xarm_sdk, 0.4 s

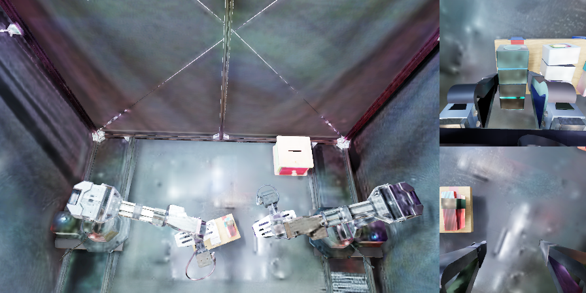R 0 -169 180, 29 11 -95, 35 -94 0, 60. L -43 86 91, -1 2 -100, 35 -94 -2, 36. Camera -226 22 1221, 45 -1 -89, 2 -100 2
right.set_servo_cartesian([0.1, -168.5, 180.1, 179.9, -18.1, 20.5])
right.set_gripper_position(819)
left.set_servo_cartesian([-43.2, 86.1, 91.3, -178.7, -0.2, 20.6])
left.set_gripper_position(493)

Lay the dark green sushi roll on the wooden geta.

right.set_servo_cartesian([0.1, -168.4, 180.2, 180.0, -18.1, 20.5])
right.set_gripper_position(825)
left.set_servo_cartesian([-45.3, 85.3, 88.6, -179.1, 0.2, 20.8])
left.set_gripper_position(350)
